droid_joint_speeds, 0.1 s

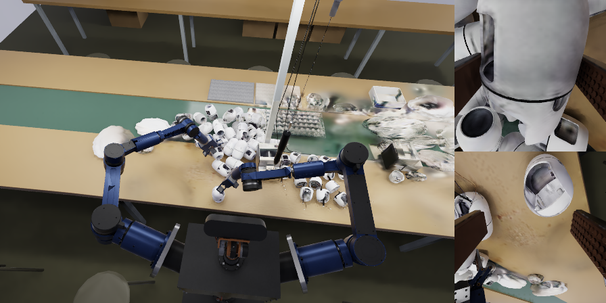R joints 14 77 -95 -93 -58 43, 360 59 160, 19 32 -93, -86 51 0, 73. L joints 4 61 -60 78 -49 -78, 605 121 90, 29 -30 -91, -51 75 -42, 70. Camera -183 19 1285, 55 3 -83, 9 -100 3

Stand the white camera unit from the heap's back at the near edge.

[0.00, 0.00, 0.00, 0.00, 0.00, 0.00, 0.00, 0.01, -0.16, -0.18, -0.24, 0.10, 0.86, 0.20]
